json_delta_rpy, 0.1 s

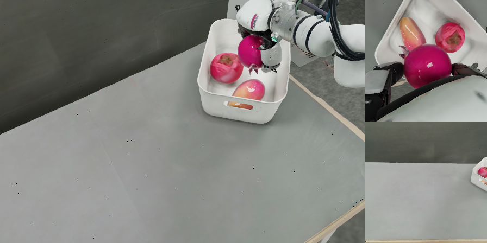R 476 -312 166, 14 -17 -97, 93 -32 19, 75, tips 10 21 158, 10 122 166, -3 67 86, -21 69 81, -40 70 71. Camera 101 266 752, 46 -42 -78, -68 -73 -1

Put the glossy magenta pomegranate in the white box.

{"arm": {"position": {"x": 9.3, "y": -22.4, "z": -1.1}, "rotation": {"roll": -0.6, "pitch": -0.2, "yaw": -3.5}, "grip": 0.35}}
